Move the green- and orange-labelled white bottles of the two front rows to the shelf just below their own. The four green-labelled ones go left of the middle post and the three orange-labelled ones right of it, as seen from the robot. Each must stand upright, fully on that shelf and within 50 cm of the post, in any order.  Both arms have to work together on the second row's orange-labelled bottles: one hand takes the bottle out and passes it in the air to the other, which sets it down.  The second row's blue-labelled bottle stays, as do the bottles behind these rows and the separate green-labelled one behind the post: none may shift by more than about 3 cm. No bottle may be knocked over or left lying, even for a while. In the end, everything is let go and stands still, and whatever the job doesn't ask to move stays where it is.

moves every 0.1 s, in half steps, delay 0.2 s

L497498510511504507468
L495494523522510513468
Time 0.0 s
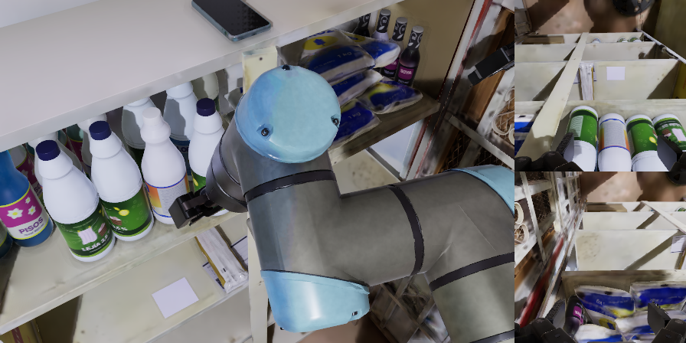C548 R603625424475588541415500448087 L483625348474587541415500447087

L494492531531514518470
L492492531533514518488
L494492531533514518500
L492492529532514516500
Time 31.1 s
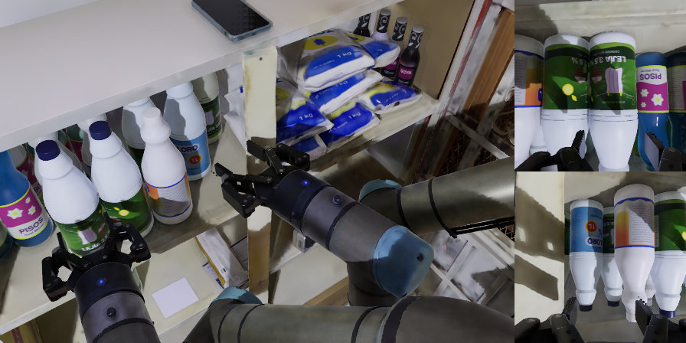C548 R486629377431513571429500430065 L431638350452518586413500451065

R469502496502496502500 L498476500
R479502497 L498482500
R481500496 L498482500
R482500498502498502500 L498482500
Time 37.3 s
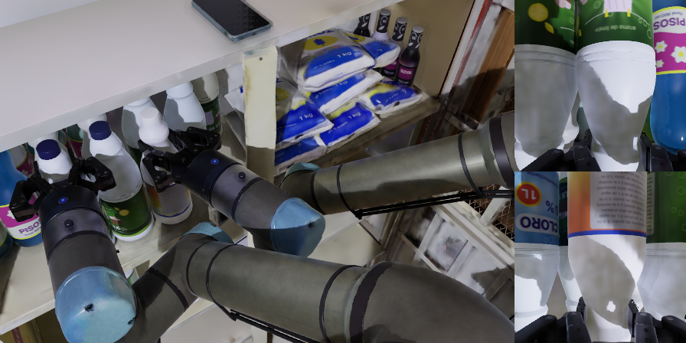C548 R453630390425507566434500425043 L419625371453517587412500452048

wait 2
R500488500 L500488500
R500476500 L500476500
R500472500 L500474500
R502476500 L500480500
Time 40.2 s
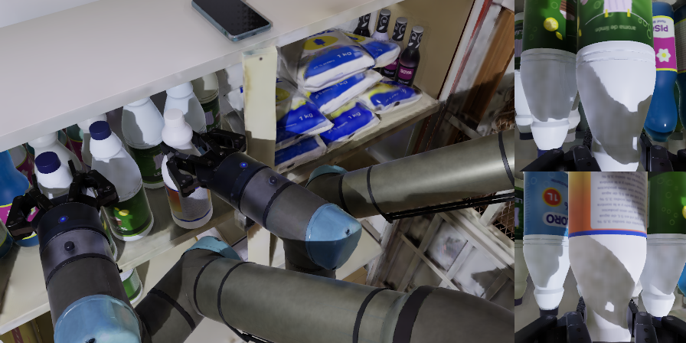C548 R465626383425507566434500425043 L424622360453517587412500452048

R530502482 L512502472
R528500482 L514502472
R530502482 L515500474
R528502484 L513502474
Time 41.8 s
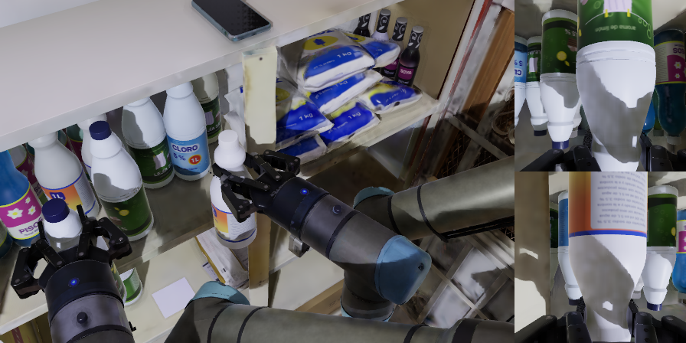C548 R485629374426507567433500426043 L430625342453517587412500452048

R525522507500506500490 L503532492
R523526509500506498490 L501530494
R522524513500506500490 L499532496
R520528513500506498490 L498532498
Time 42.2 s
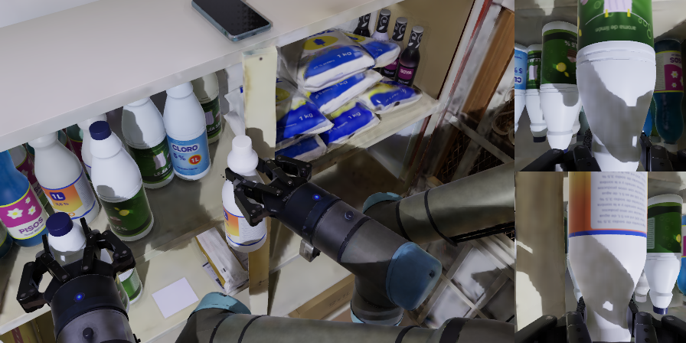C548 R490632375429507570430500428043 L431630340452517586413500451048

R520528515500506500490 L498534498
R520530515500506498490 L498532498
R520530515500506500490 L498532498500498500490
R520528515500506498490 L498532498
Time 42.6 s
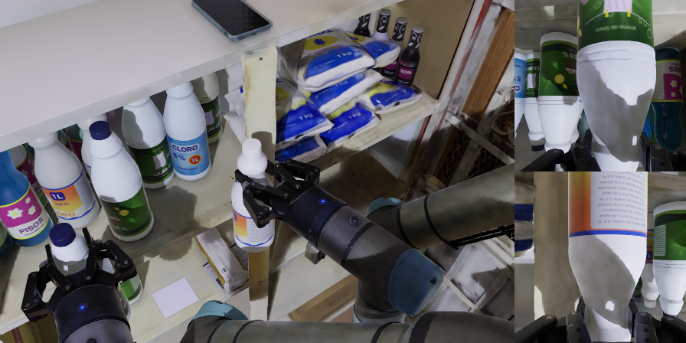C548 R494636378431507572428500431043 L430635340452517586413500451048

R520526513500506500490 L498532498
R520526515500506498490 L500532498
R518528516500506500490 L500532498
R520530515500506498490 L498532498
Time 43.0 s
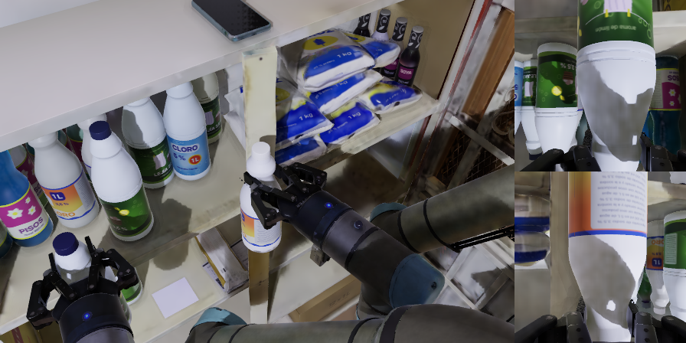C548 R497640380433507574426500433043 L430640339451517586413500451048

R520530515500506500490 L498532498
R520528515498506498490 L498532498
R520528515498506500490 L500534498498498500490
R520528515498506500490 L498532498
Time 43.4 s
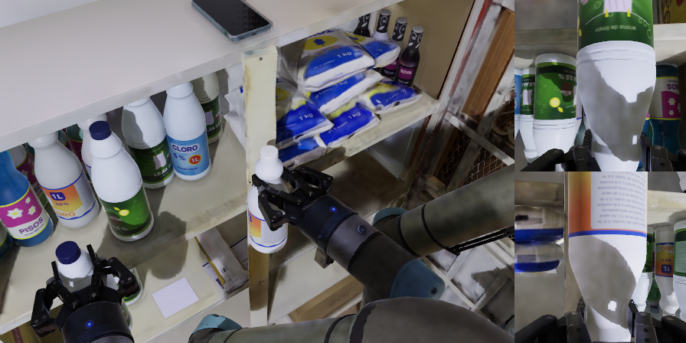C548 R501645383436507577423500436043 L429646339451517586413500451048

R520526515500506500490 L498532498
R520528515500506498490 L498530498
R520528515500506498490 L500532498
R520530515500508498490 L500532498
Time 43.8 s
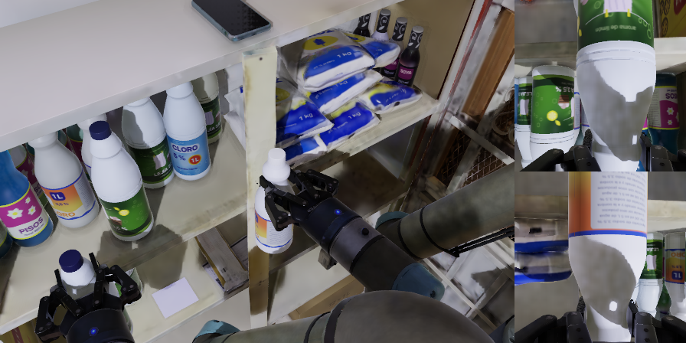C548 R505649385439507579421499439043 L429651339450517585414499450048

R520528515500508500490 L498532498
R520528515500506500490 L498532498
R520528515500506500490 L498532498
R520528515500506498490 L500532498500498498490
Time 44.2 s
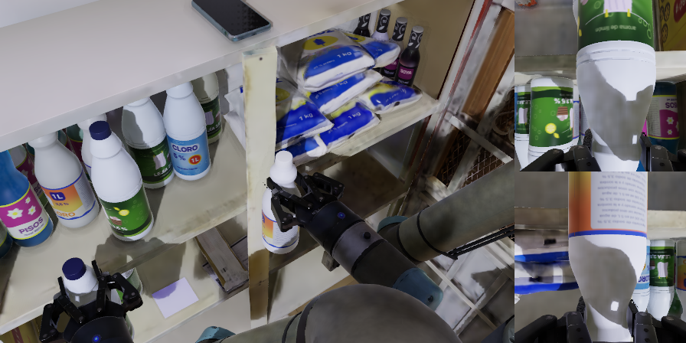C548 R508653388442507581418499442043 L428656338450517585414499450048

R520528513500506498490 L500530498
R520528515500506498490 L500532498
R520528515500506500490 L498532500
R520528515500506500490 L498534498
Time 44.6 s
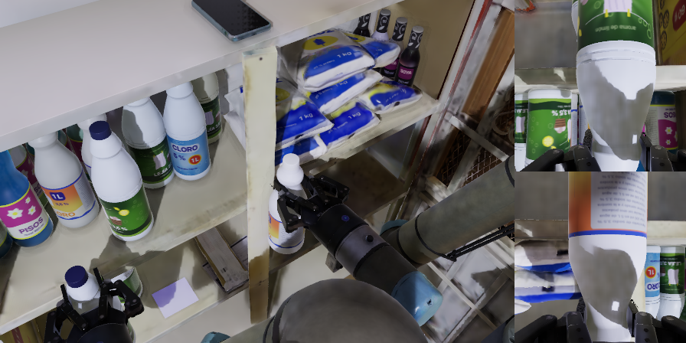C548 R511657390445507583417500445043 L427661338450518585414500449048

R522528515500506500490 L498532498
R520528515498506498490 L500532498
R522528515498506498490 L500530500
R520528515500506498490 L498532498500498500490
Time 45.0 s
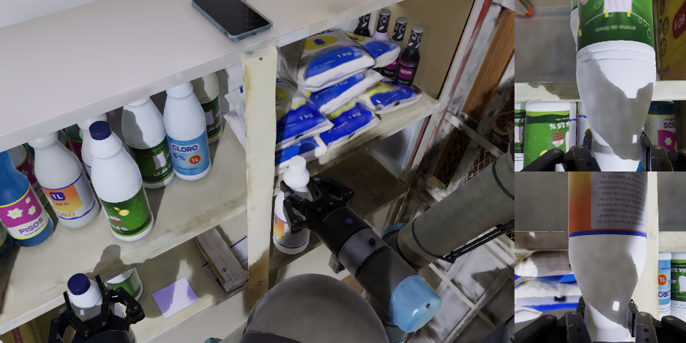C548 R515661393448506585415500448043 L427666338450518585414500449048

R520528515500506500490 L498530498
R520528513500506498490 L498530498
R522528513498506500490 L500530500
R522528515500506498490 L498532500
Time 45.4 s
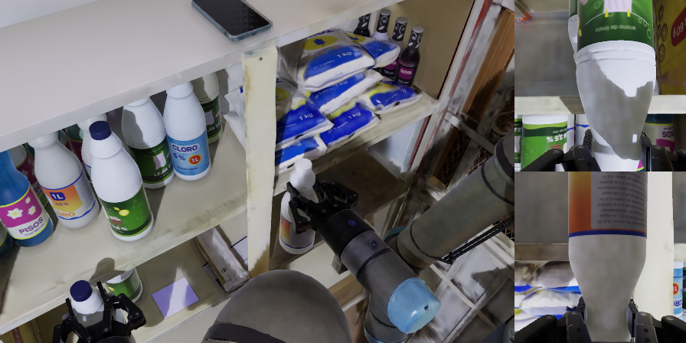C548 R518665395451507587413499451043 L426671338449517584414500448048

R520528515500506500490 L498532500
R520528515500506498490 L496530501
R522528515500508500490 L498530500
R522528515500508498490 L496530499
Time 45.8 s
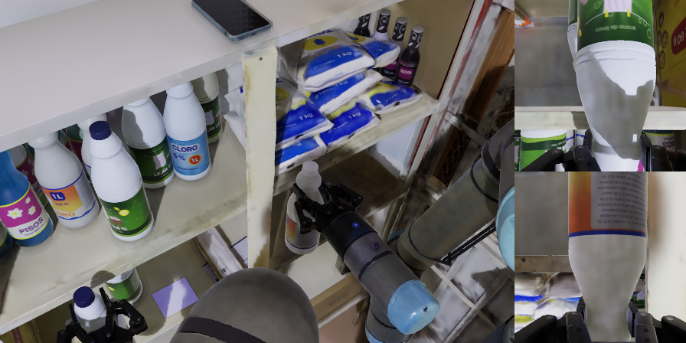C548 R522670398454507588411500454043 L426677338449517584414500448048

R520526513500506500490 L498530498500498500490
R520526513500506498490 L494528501
R522526515 L495528505
R522528515498506498490 L493530507
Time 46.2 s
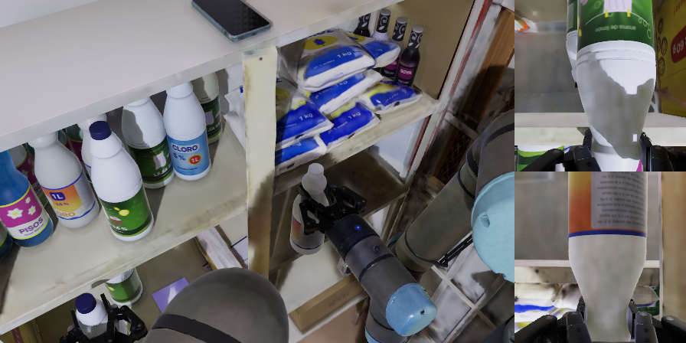C548 R525674400457506590410500457043 L425682338448517584415500447048

R520528515498506500490 L495530507
R520528513498508500490 L493530505
R522528515500506500490 L495528505
R520526515500506500490 L491526507
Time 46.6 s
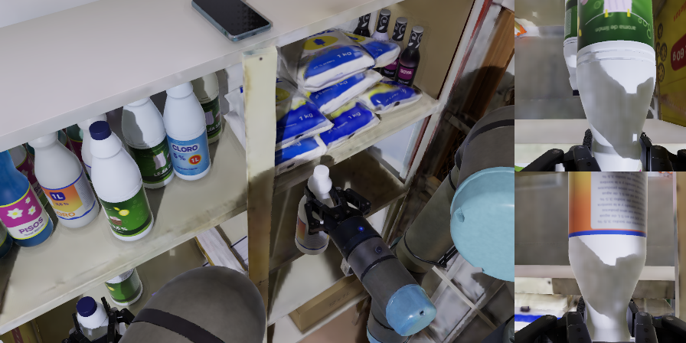C548 R529678403461507592408500461043 L424687339448517584415500447048

R520528515500506498490 L491526509
R520526513500506498490 L489526512
R522526515500506498490 L489526512500498498490
R520526515500506500490 L489524512
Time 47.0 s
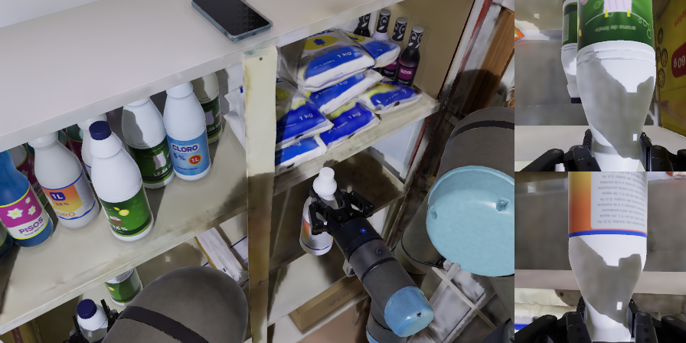C548 R532682405464507593407500464043 L422692340448517584415500447048

R518528516 L490522514
R519526518500506500490 L488522516
R519526518 L486522518
R519526520500506498490 L486522518
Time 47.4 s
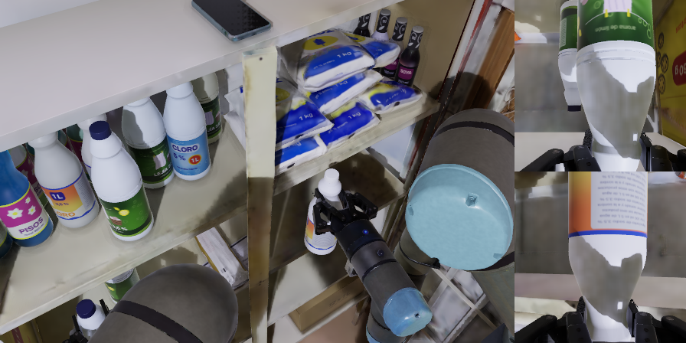C548 R535686408467507594406499467043 L420695343448518583415500447048

R519526518498506498490 L488520516
R517526520 L488518518
R517524520500504500490 L486516518
R517526522500504500490 L485514520
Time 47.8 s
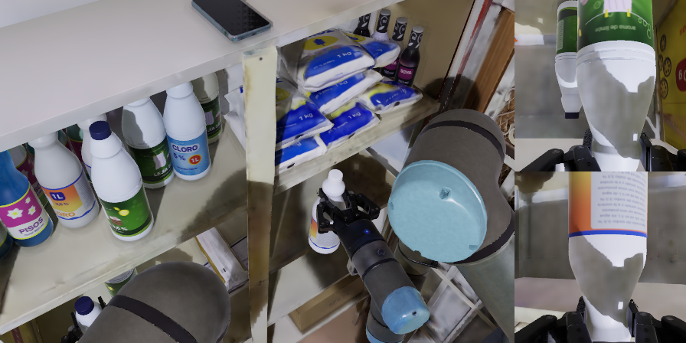C548 R538690411470507595405500470043 L417699346447518583415500447048

R517526520 L485516520
R515524522498504498490 L485516520
R513524522500504498490 L485514522
R513522524 L485510522
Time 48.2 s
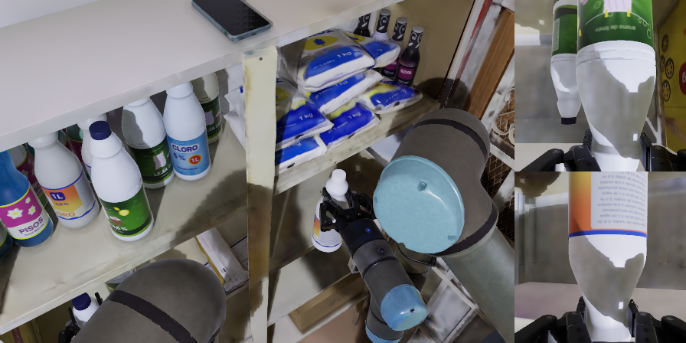C548 R541694415472507596404500472043 L414701349447517583415500447048

R513524524500504500490 L485510522
R513522524 L485510522
R511524525500504500490 L483512523
R514522526 L485510524
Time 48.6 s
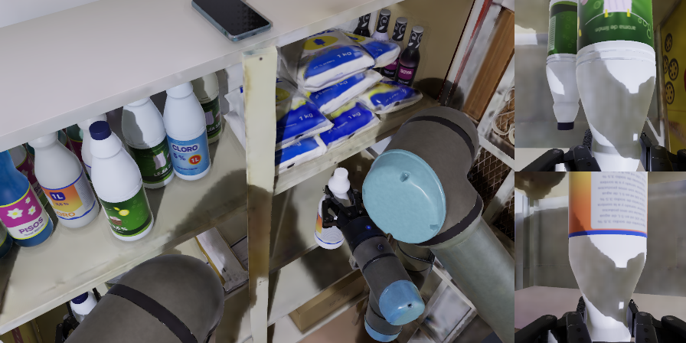C548 R543697419474507596403500474043 L412702353447517583415500447048

R511522525500504500490 L485510522
R511520525 L485508522
R507520525 L483510523
R508520529 L485508522
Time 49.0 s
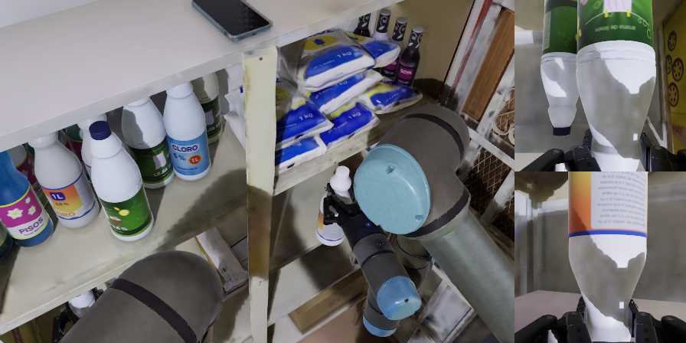C548 R545701424476506597403499476043 L408704357447517583415500447048

R508520527498502498490 L485508524
R508520529 L485508522
R508520527 L483508524
R508520527 L485508522
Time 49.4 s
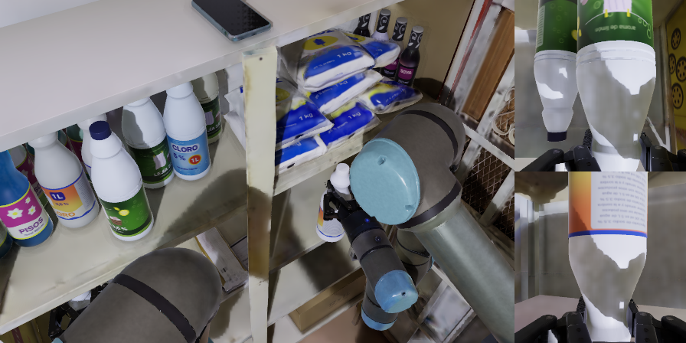C548 R546703429477507597403500477043 L405705362447517583415500447048

R506518527 L485508524
R504518530 L485508522
R504518530 L483508523
R504518530 L483508523
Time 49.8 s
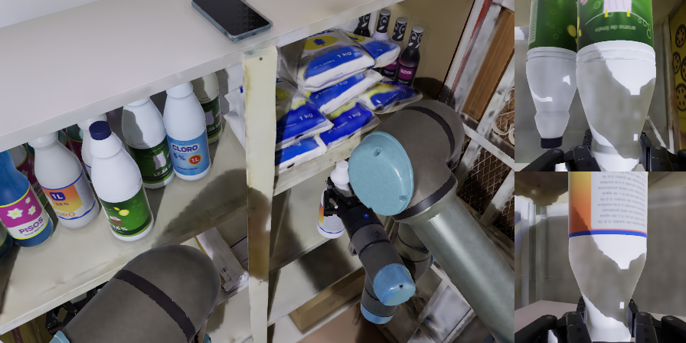C548 R547706434477507597403500477043 L403706366447517583415500447048

R504518530500502500490 L483508524
R504516530 L485508524
R504518528 L485506522
R503516526 L487508520
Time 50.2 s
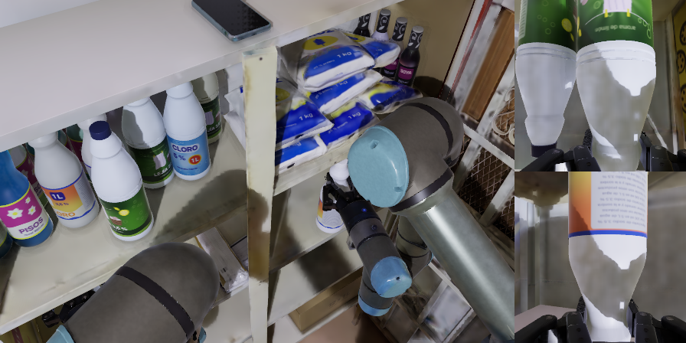C548 R547708440478507597402499478042 L399707370447517583415500447048

R503514520 L490506515
R504512518 L492506513
R502512516 L492506513
R502512518 L490506514
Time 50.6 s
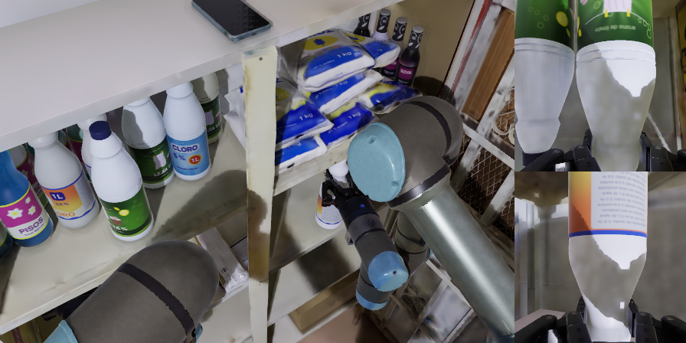C548 R548710444478507597402499478042 L397707373447517583415500447048

R502512516 L492506513
R504512516 L493506511
R502510514 L493506511
R502510512 L493506511
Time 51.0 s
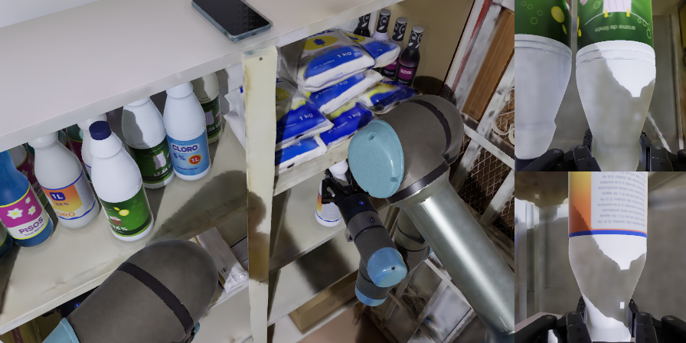C548 R548711447478507597402499478042 L396708375447517583415500447048

R501510510 L495504509
R503510510 L497504508
R501508510 L497504506
R501508508 L495504507
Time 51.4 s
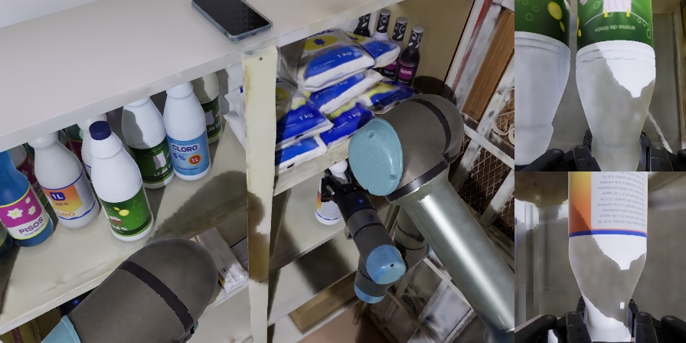C548 R548712449478507597402499478042 L395708377447517583415500447048

R501508506 L497506506
R503510506 L497506505
R503510504 L499508504
R503510504 L498506502
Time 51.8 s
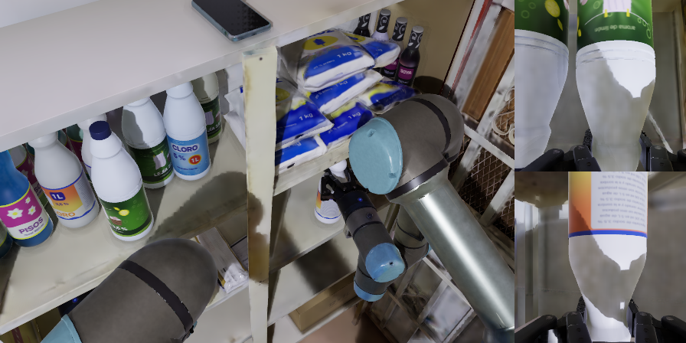C548 R548713450478507597402499478042 L394709378448517583415500447048

R502508502 L498506502
R503508504 L498506502
R502508502 L498506502
R502508502 L500508502
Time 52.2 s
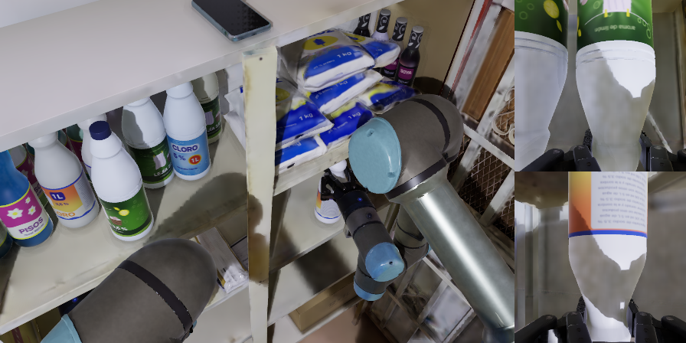C548 R548714451478507597402499478042 L393709378447517583415500447048

R502508500 L500506502
R502510500 L502508502
R502510500 L500506502
R500510500 L502508500
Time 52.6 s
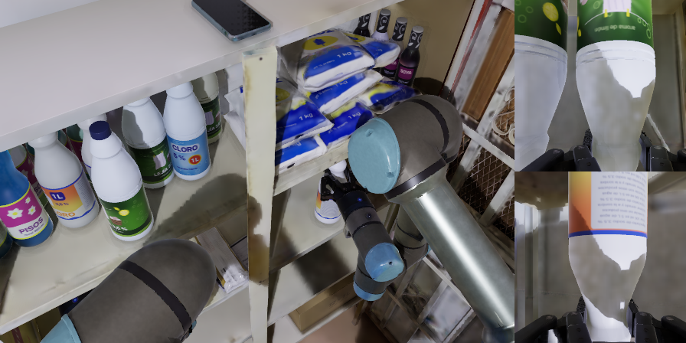C548 R548715451478507597402499478042 L393710378448518583415500447048

R500508502 L500506500
R502508500 L502504500
R502506500
R502504500
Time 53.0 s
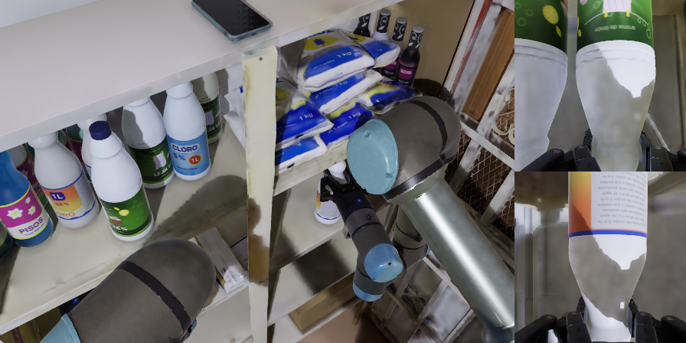C548 R548715451478507597402499478042 L393711378448518583415500447048

R502504500
R502504500
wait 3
R502502500500500498523 L500500500500498500518
R500500500500500498523 L500500500500498500518
R500500500500500500523 L500500500500500500518
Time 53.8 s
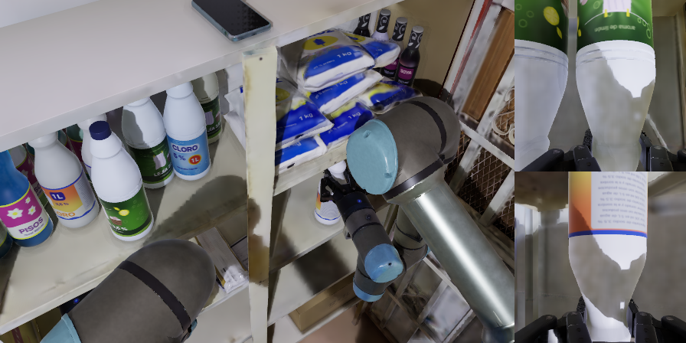C548 R548716451478507597402499478042 L393711378447518583415500447048

R500500500500500500520 L500500500500500500512
R502498488500500500508 L505500489
R505500475 L509500481
R506500467 L517500474
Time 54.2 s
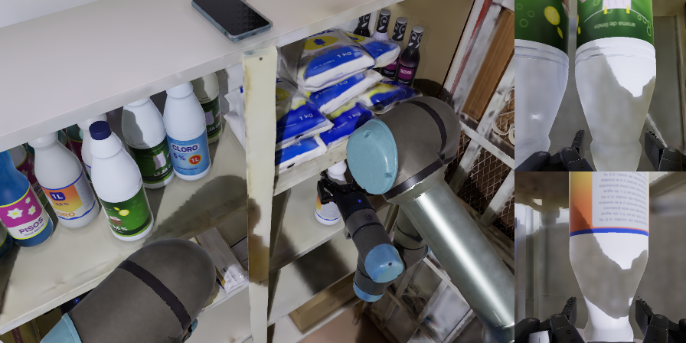C548 R549716451478507597402500478065 L394711378447517583416500446066

R506500467 L517498474
R506502467 L517498474
R504498467 L517498474
R500496468 L517496476
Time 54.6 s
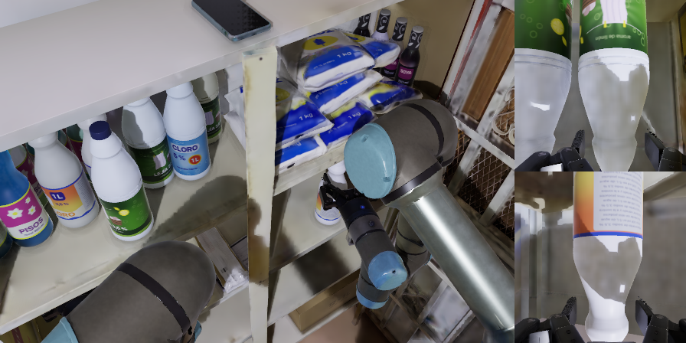C548 R550716445478507597402500478065 L396711373447518583416500446066

R494488471 L519492475
R490482473 L519488477500498500500
R487478476 L519486477
R487480476 L515486478
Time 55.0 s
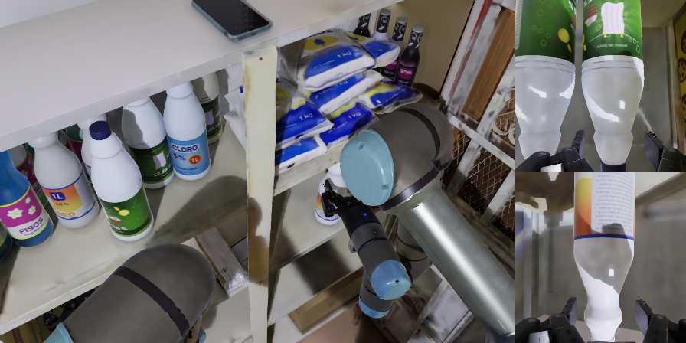C548 R550715441478507597402500478065 L399711370447518583416500446066

R485480476 L517486477500498500500
R485478478 L517484477500496500490
R483478478500496502500 L517484477500496500490
R485478478 L517484479500496500490
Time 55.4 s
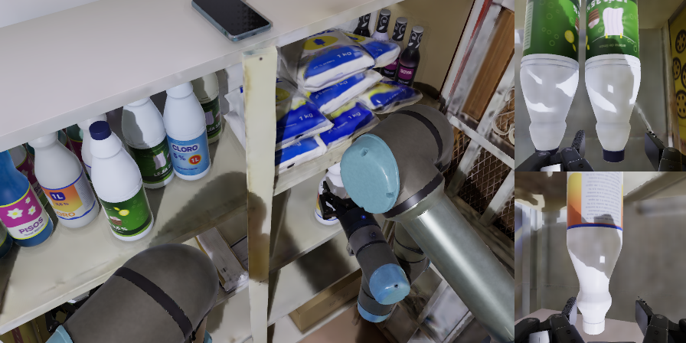C548 R547711436478507597402500478065 L403708365445518582417500444065

R483478476 L517484479
R483478476500496500500 L519484479500496500500
R483478478 L517484479
R485478478 L517484477500496500500
